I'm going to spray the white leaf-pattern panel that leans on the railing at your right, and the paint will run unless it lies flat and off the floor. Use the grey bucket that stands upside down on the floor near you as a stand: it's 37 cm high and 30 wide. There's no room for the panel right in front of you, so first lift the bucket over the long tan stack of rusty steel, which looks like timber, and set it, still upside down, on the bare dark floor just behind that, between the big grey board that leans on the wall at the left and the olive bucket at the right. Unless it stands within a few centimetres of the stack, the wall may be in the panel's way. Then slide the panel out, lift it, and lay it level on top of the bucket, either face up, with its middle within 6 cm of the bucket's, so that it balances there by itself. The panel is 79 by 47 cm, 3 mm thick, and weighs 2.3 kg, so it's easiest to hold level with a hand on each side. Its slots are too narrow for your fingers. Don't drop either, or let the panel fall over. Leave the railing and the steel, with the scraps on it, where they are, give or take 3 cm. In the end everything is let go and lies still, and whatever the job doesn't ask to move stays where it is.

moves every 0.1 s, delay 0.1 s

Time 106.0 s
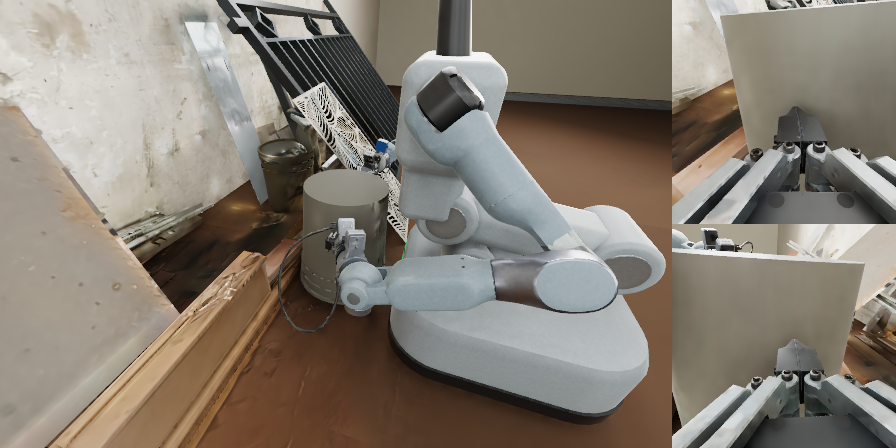C533 R516622507446511417416488553000e631564556 L499622439483517597598508516000e594583339

R507455482499502502500 L506452512503506502500
R506454482499502503500 L508453513503506502500e490492485
R505456482499502502500e526493477 L507454513503506502500
R505458481500502502500e526498473 L506455513503506501500
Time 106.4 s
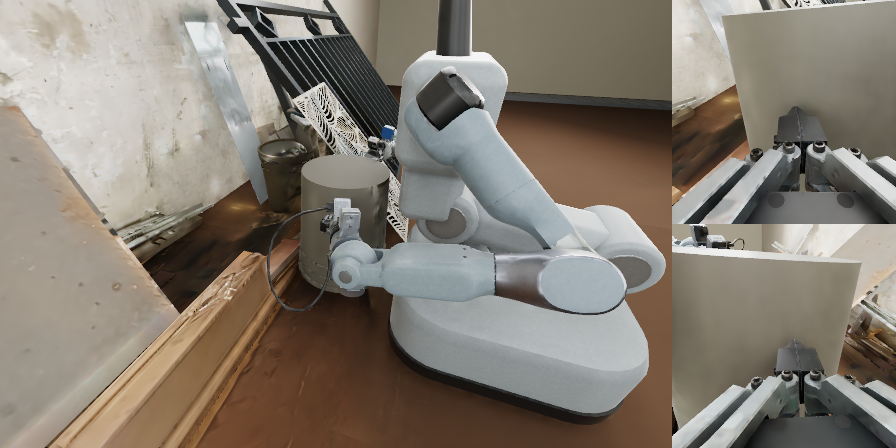C533 R516610506439512422421488560000e640559550 L498610439485517597599508514000e592580335

R500461482500502503500 L502459514503505502500
R495465484500502502500 L498463516502505503500
R488473486501502502500 L491470519502504502500
R483478487501503502500 L486474520502503503500
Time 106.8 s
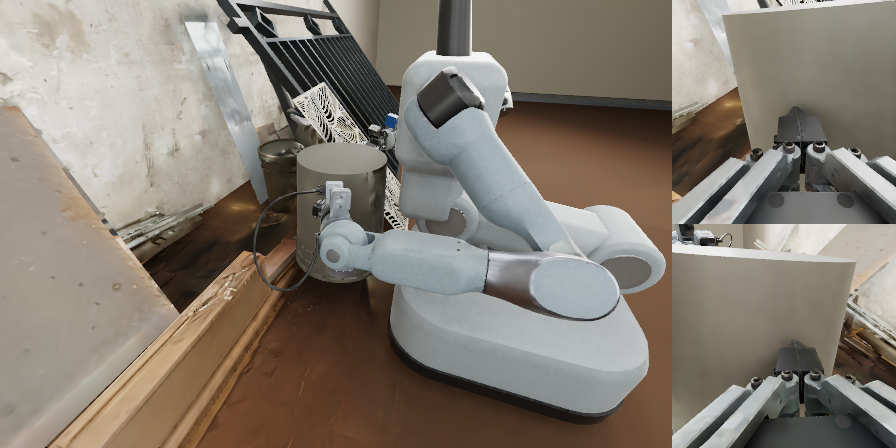C533 R512599508431515429428487568000e647559543 L491599441486519597599509513000e584582332

R478483488501503502500 L483480522502502502500
R475485489501503503500 L481485523502502501500
R487486484 L494489518503503501500
R487486483499499502500 L494490517502503501500
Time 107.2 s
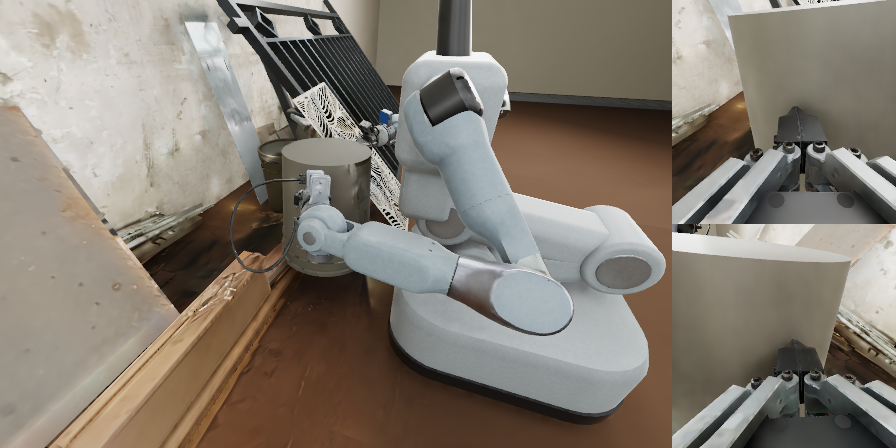C533 R503598511424517437435485574000e646560544 L480597445483520597598510515000e573588331

R478488485500502501500 L486491520501502500500
R486486482 L493489517502503501500
R487486481500499503500 L494491518502503501500
R478487485500501502500 L487492521501503501500
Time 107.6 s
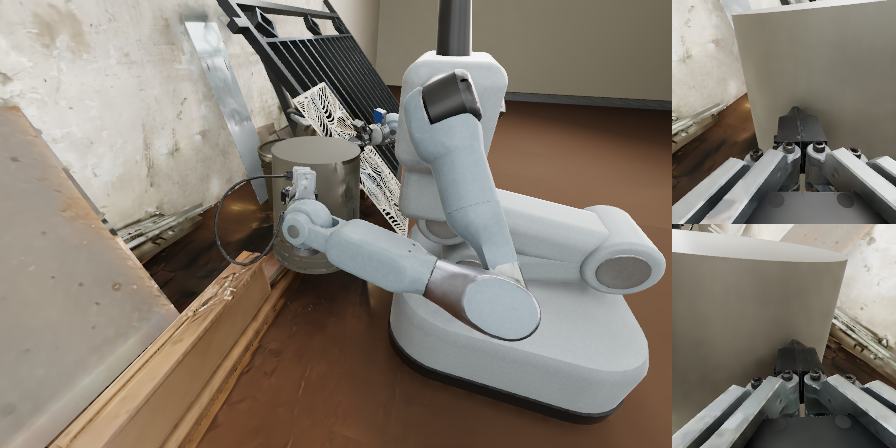C533 R494598515419519445442484580000e642562546 L470597449480521596598511518000e562592332

R486485481500498503500 L494490518502503501500
R486485481500498503500e490510505 L494490518502503501500
R478487484500501502500e486512507 L488493521502502500500
R486484481499499503500 L496491518502503501500
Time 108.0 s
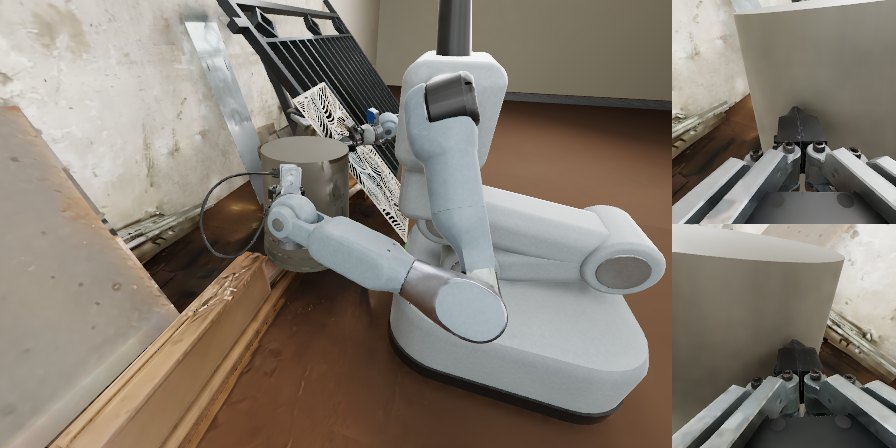C533 R484598518415521452449483584000e638565549 L459597452477522595597512521000e553595334

R486484480499498503500 L495491518502503501500e478503503
R477486484500500502500 L488492522501503500500
R471485485500500502500 L482491524501502500500
R472486486500499502500 L483491524502502501500
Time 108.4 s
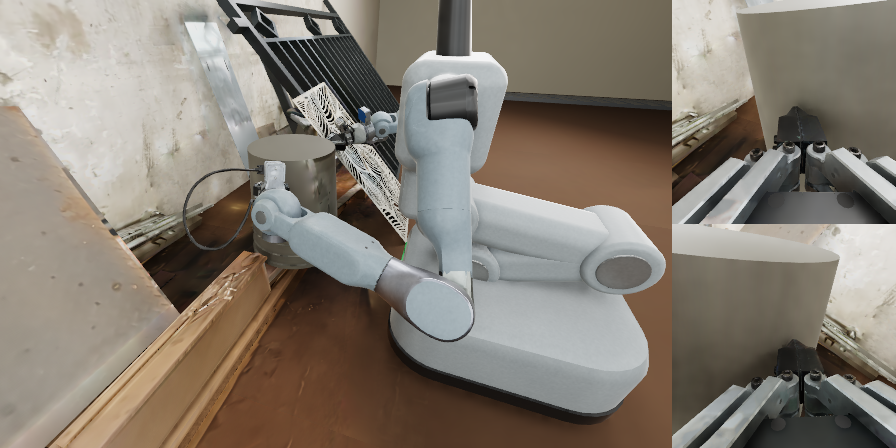C533 R474597521412522459455481587000e631569553 L448597455473524593596514524000e542598337

R472487486500499502500 L484491525502503501500
R471487487499499502500 L485491526502503500500
R470487486499499503500 L484490527502502500500
R470487486499500503500 L484491527502502501500
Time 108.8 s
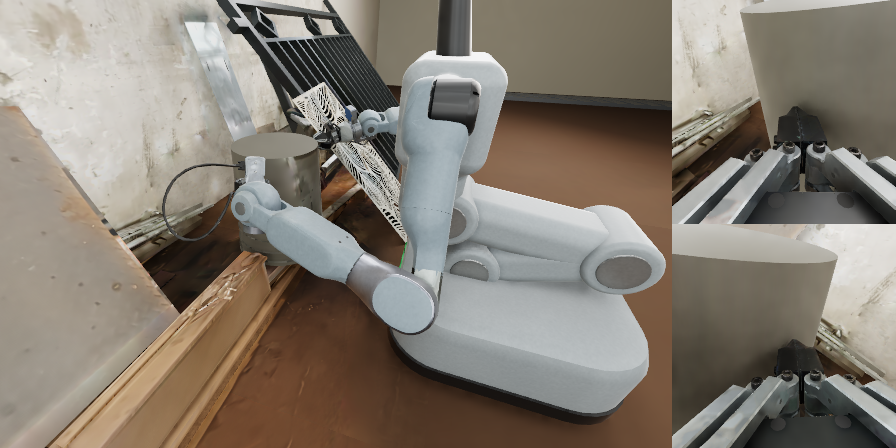C533 R463597524410524464459480589000e621574557 L435597459469526592595515527000e531600342

R470487486499500502500 L485491528502503501500
R469486485499500502500 L485492528502503500500
R468486484499499503500e468526493 L484491528502503500500
R468486482498498503500 L484491527502503500500
